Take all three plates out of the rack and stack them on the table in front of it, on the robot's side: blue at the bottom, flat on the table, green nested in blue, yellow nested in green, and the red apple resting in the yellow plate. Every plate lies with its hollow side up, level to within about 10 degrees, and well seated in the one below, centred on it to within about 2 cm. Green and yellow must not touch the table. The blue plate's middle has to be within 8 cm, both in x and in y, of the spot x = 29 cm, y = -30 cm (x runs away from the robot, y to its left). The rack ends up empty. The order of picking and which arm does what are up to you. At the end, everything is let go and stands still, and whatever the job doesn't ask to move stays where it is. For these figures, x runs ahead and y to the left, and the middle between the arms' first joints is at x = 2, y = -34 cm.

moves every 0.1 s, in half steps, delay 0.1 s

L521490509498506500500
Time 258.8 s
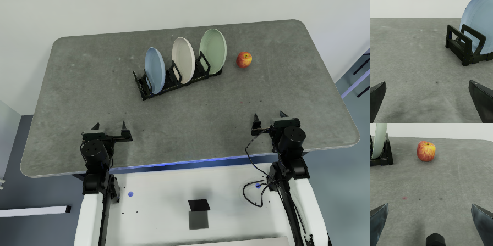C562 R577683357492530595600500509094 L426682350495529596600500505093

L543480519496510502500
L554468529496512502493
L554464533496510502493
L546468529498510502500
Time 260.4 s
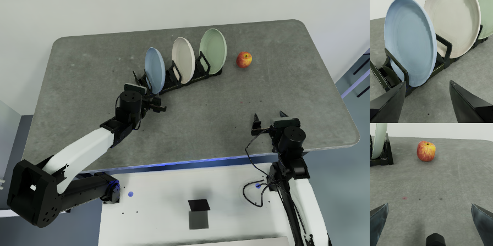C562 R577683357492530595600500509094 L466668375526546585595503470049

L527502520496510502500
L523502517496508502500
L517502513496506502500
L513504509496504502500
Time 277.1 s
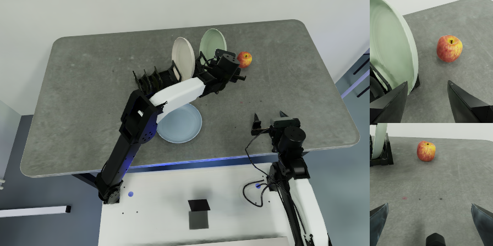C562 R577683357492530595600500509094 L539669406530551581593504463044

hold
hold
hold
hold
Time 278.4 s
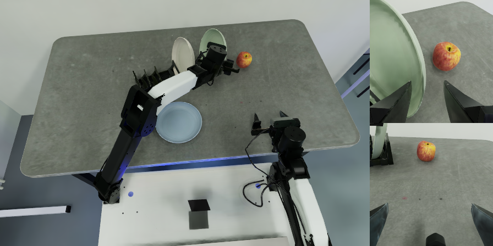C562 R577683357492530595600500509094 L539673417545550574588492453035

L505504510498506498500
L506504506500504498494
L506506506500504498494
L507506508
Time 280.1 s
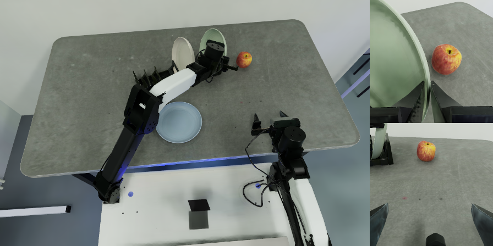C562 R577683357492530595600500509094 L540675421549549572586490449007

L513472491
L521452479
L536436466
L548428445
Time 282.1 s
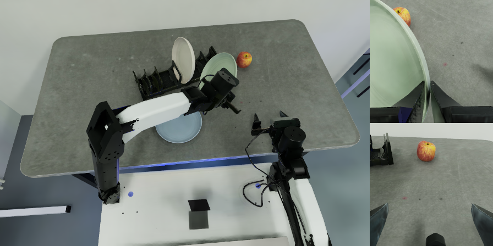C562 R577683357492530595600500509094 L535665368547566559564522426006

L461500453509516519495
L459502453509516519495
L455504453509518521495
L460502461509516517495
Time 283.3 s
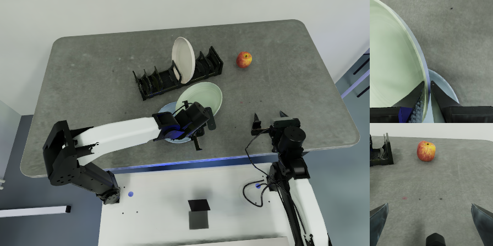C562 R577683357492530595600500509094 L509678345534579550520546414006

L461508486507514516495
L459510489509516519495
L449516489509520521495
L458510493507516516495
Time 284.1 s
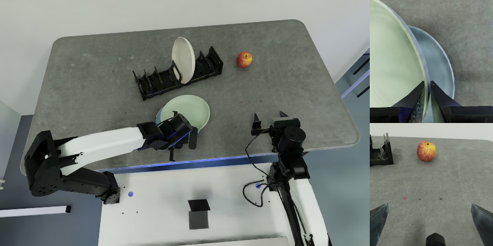C562 R577683357492530595600500509094 L490688339521586547483551416006

L474504504507510510495
L480502505505508508495
L486498505506506504495
L488498503506506502495
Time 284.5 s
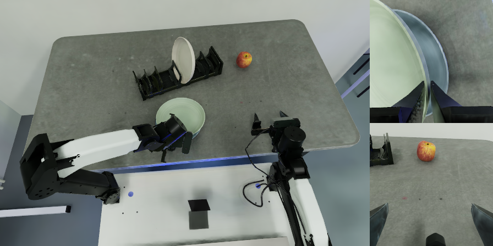C562 R577683357492530595600500509094 L485691339518586547475550417006

L492496503506504500495
L494494506506502500495
L494494508506502500495
L492494507506502500495
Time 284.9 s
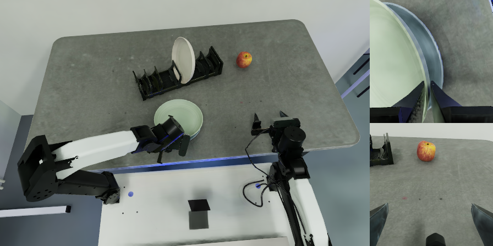C562 R577683357492530595600500509094 L482693338516587547469550419006

L496492506
L502490506
L504488506
L506488506
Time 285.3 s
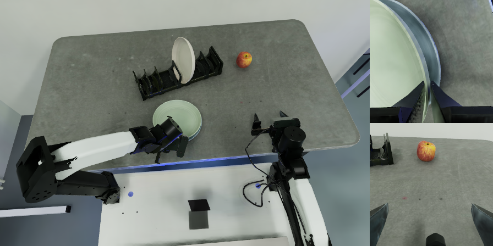C562 R577683357492530595600500509094 L481693338515587547467550420006

L506488506
L506488506
L504490504
L502494502
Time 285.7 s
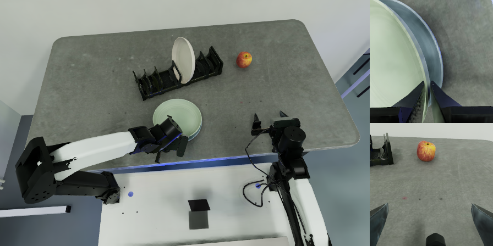C562 R577683357492530595600500509094 L481692339516586549468551420006

L502496502
hold
hold
hold
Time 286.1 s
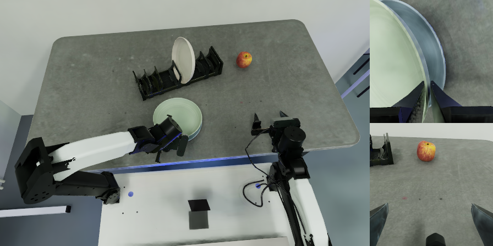C562 R577683357492530595600500509094 L481692339517585549469552420006

hold
L500510502504502500495
L502520504508504501495
L502526504510504501495
L504522504508504499495
L504518504506504498495
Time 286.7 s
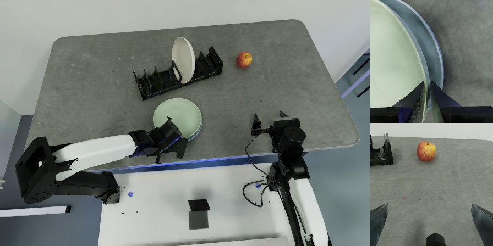C562 R577683357492530595600500509094 L481696340517583553468556423006

L504512504
L502512502
L500514500
L500514500
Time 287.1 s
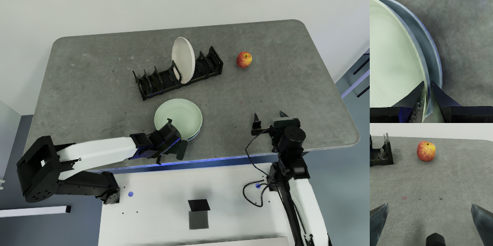C562 R577683357492530595600500509094 L482698340519582554468557424006

L500512500
L500510500
L500508500
L500504500
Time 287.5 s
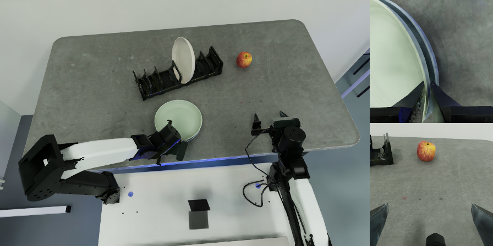C562 R577683357492530595600500509094 L482699340519582554468557425006

hold
hold
hold
hold
hold
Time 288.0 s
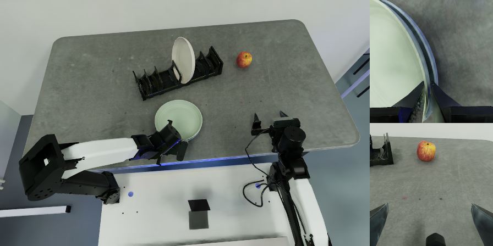C562 R577683357492530595600500509094 L482700340519582554467557425006

hold
L500500498500500500514
L498496496500500500506
L496492494500500500512
L495490488498500500507
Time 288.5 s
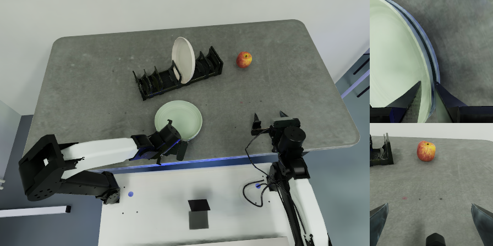C562 R577683357492530595600500509094 L482699340519581555468558425015

L493476480498496494512
L490468473497492492508
L492458475497486486508
L491454479495482480505
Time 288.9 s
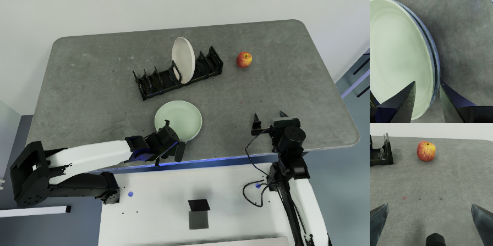C562 R577683357492530595600500509094 L481693337521580556473560425028

L500458496496478476500
L509464513496476472500
L518470529494474470500
L526468540494474466500
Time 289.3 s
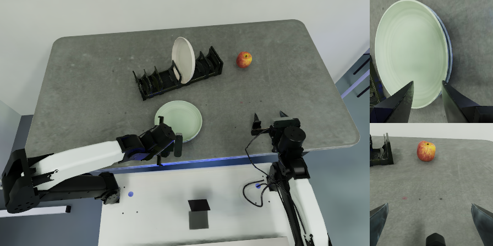C562 R577683357492530595600500509094 L482685339526577559496562421031

L531470544496474464500
L531472544496474464500
L531472546496474464505
L531472548496474464505
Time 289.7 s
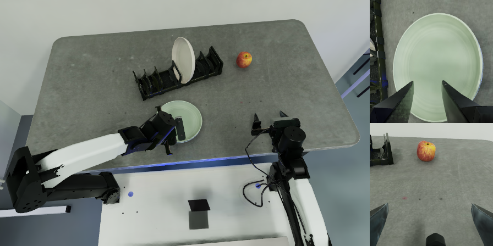C562 R577683357492530595600500509094 L487680348531572563522559422033

L529474550496474464509
L529474550496474462507
L529476552496474462508
L529476554496474462505
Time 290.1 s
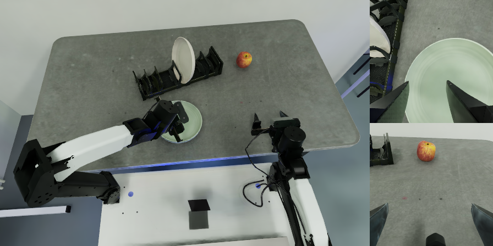C562 R577683357492530595600500509094 L491675358535565567547550427043

L527476554498474464500
L527476554498474464500
L526478558498474464500
L524480560496474462500
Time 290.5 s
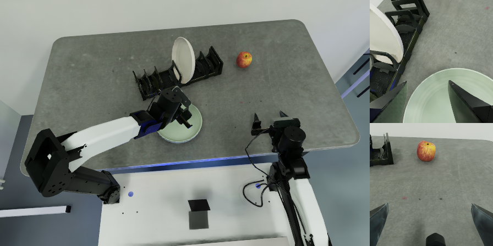C562 R577683357492530595600500509094 L496672369536558573568537437046

L524482560496474462500
L524482558496474464500
L523484556498476466500
L517488549498478470500
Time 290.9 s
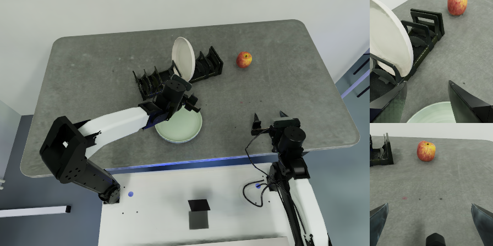C562 R577683357492530595600500509094 L501669380536552577583519448046

L511492541498482476500
L510492533499484480500
L508494527499488484500
L505496522499490488500
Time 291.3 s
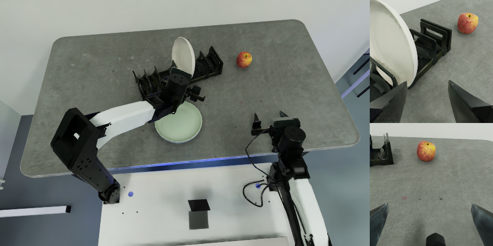C562 R577683357492530595600500509094 L502668386535548580589508456046

L505498520499492490500
L505500516499492492500
L503500510498494494500
L501500510500494494500
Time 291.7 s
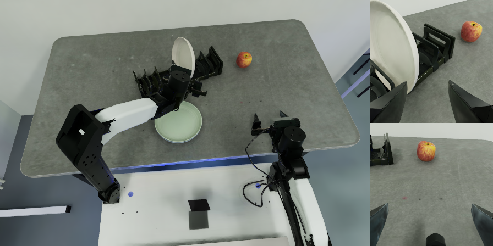C562 R577683357492530595600500509094 L503667390534546582592502461046

L503500514500494494500
L503500514498494494500
L501500508
L500504504
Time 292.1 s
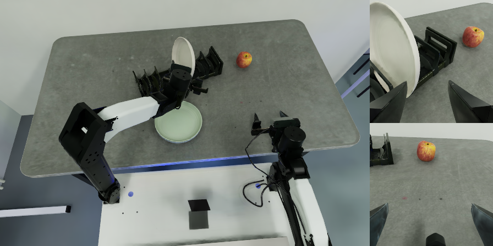C562 R577683357492530595600500509094 L504666392533545583593499463046

L500506502
L500506500
L500504500
L500504500
L500504500
hold
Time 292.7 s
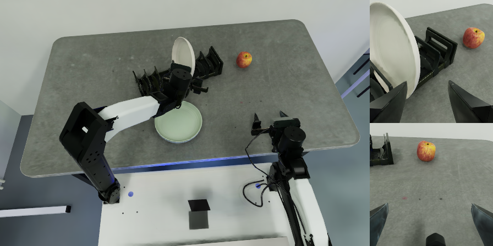C562 R577683357492530595600500509094 L504667392533545583593498464046

hold
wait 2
L501508514500506496500
L502514526498514494500
L506518538499520490495
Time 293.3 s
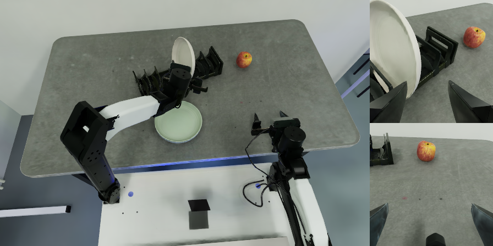C562 R577683357492530595600500509094 L503669395536546581592496462046

L510514539499524490495
L510508529501520490500
L511506523502516492493
L511506521502514494493
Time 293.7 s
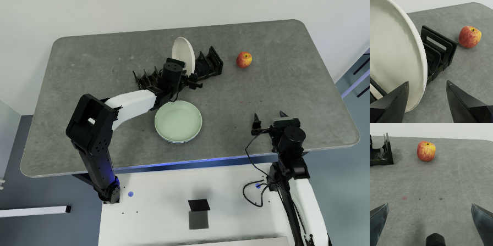C562 R577683357492530595600500509094 L503672401545545577588491454040

L511506517500512496500
L507504514500510496500
L505500508502508498500
L505502508502506498494
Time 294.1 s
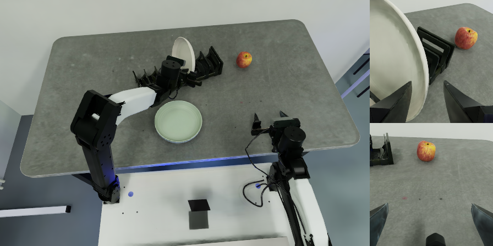C562 R577683357492530595600500509094 L505673404550544574585489449035

L507502512502504498494
L507504512
L505502508
L504500506
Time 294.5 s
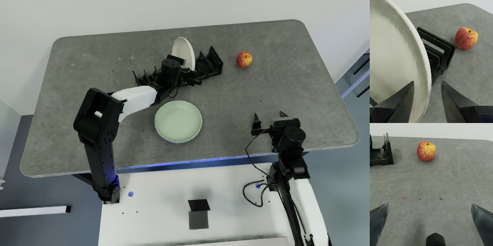C562 R577683357492530595600500509094 L505674406551544574585488448030

L504498504502504498470
L504498502502504498470
L504498500500504500485
hold
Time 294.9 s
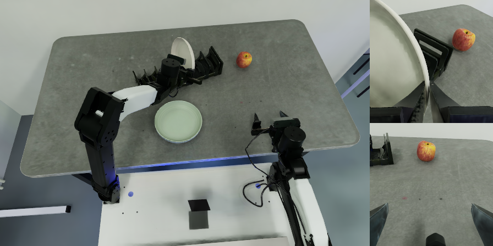C562 R577683357492530595600500509094 L506674406553543573583487446004

hold
hold
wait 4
L502484496
L508470493
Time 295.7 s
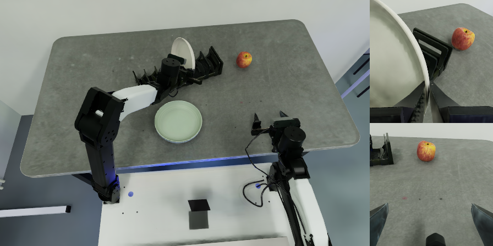C562 R577683357492530595600500509094 L506674406554544572583487446004

L519448477
L526428468
L537420446
L542424433
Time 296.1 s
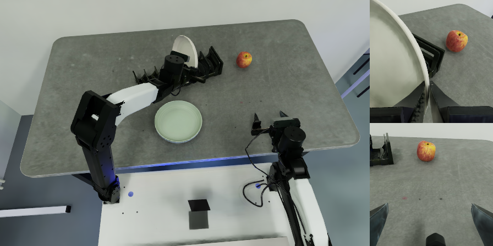C562 R577683357492530595600500509094 L510666402553545572583488446004

L537444424502504502497
L527460426504506506497
L516474439504506506497
L502486438503510514497
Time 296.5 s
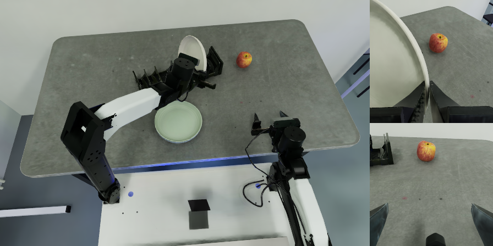C562 R577683357492530595600500509094 L516658387553546571582492443004

L494494430505514520497
L494496437505514518497
L492502439507516520497
L486508433506520524497
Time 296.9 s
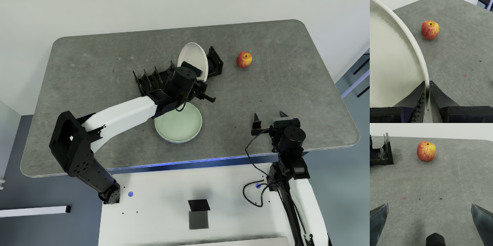C562 R577683357492530595600500509094 L515659375553552567577504436004

L487504447505516520497
L487504445507518520497
L482512437506522524497
L487506451505516518497
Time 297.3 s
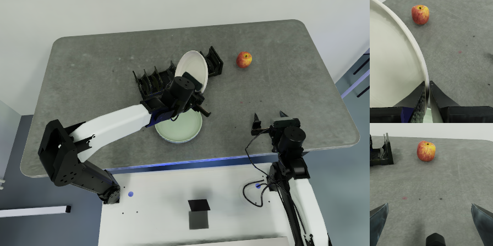C562 R577683357492530595600500509094 L511662365552558563569515429004

L485508455505518520497
L477514446506522526497
L472520440508526533497
L472522442508526533497
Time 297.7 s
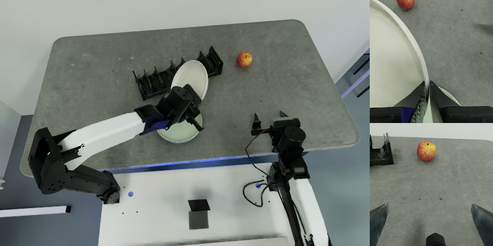C562 R577683357492530595600500509094 L507666356549565558555528422004

L467522450508526535497
L467522454508526535497
L464524460508526533497
L464526464506526532497
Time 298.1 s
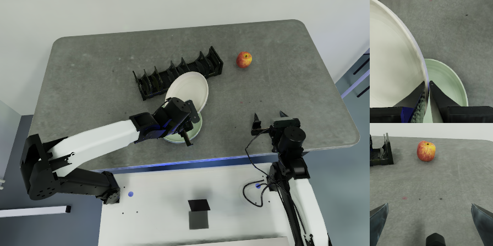C562 R577683357492530595600500509094 L500673345541575552531543415004

L464526472506526532497
L464526474506526532497
L463528480506526532497
L463528482506528532497
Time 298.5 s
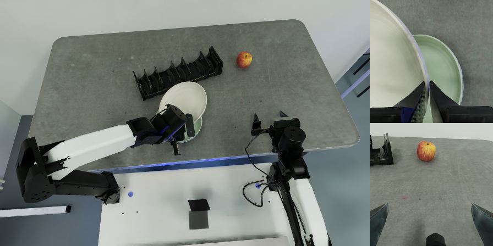C562 R577683357492530595600500509094 L493679341532581549509549413004

L465526488506526530497
L470522492506522526497
L476516496507518520497
L482512497505514516497
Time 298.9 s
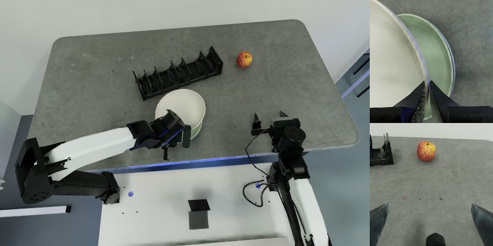C562 R577683357492530595600500509094 L486685339522585547484551416004

L486508499503512512497
L490506499501510510497
L490506497501508508497
L492506498501506508497
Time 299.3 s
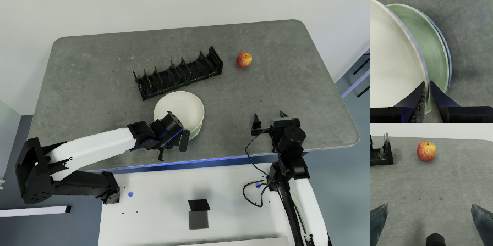C562 R577683357492530595600500509094 L483687339518586547475551417004

L492504499502506506497
L492506499502506506497
L494502498502506504497
hold
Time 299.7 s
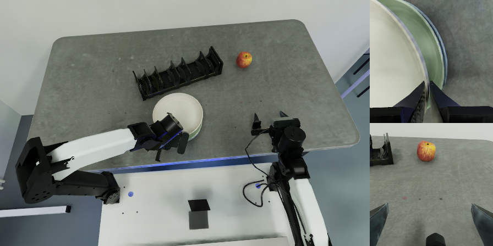C562 R577683357492530595600500509094 L481689339515587547469549419004

L502496500
L504494498
L504494498
L504494500
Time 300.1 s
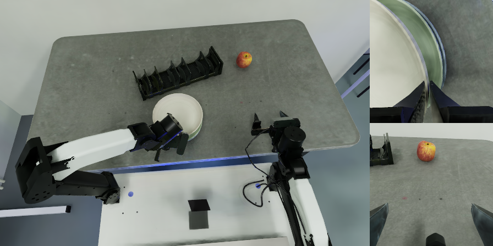C562 R577683357492530595600500509094 L481689339514587547467549420004

L502496500
hold
hold
hold
